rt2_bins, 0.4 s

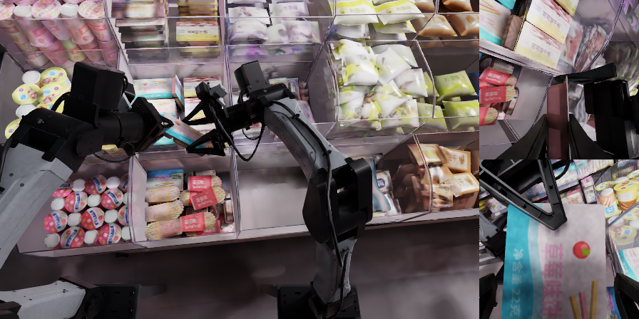R 358 51 407, -31 93 -20, 90 22 -38, 97. L 357 102 440, 47 -48 -74, 41 -63 66, 18. Camera 58 -25 971, 39 -6 -92, 0 -100 7

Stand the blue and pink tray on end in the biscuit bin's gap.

0 130 124 129 129 128 128 1 128 128 129 128 128 128 229
